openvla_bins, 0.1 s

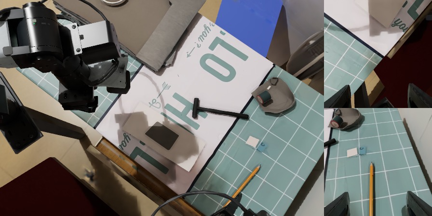R 184 215 680, 56 -51 66, 74 67 -11, 58. L -153 -26 681, 11 38 92, 8 92 -39, 58. Camera 822, 0 -16 -99

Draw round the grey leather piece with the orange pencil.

128 128 128 128 128 128 153 128 128 128 128 128 128 154
